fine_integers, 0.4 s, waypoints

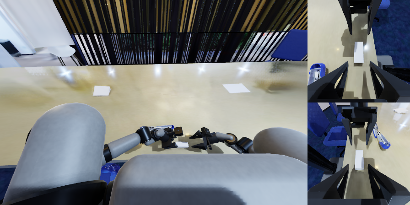R 322 -170 63, 0 88 -48, 100 0 -1, 49. L 325 -70 59, -1 -71 -70, -100 0 1, 54. Base. Camera 65 60 672, 69 0 -72, 0 -100 0
32211,-17040,6259,-15680,-15551,-9231,4912,32528,-6974,5862,17553,-17528,7223,5404,0,0,0

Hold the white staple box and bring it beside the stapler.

32154,-17150,6277,-15652,-15561,-9269,4964,32700,-6707,5560,17667,-17660,7224,5500,0,0,3
